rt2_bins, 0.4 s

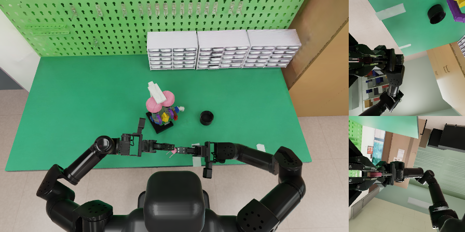R 338 -24 264, -3 96 26, -26 -26 93, 12. L 347 11 277, 3 -97 -26, -25 -26 93, 9. Camera 28 -7 1248, 45 0 -89, 0 -100 0

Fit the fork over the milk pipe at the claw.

0 129 128 128 128 127 128 255 128 128 128 128 128 128 203
